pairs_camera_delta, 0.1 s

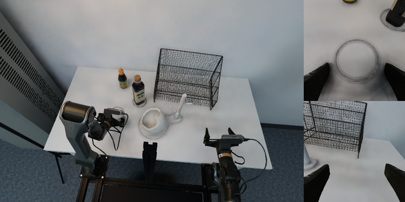R 320 144 840, 7 -66 74, 99 -3 -12, 100. L -217 92 1020, 17 -26 95, 97 21 -11, 100. Camera 939, 2 -51 -86

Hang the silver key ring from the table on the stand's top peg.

L: position x=+2 y=-6 z=+13 rotation rx=+2.3 ry=+0.1 rz=-0.1
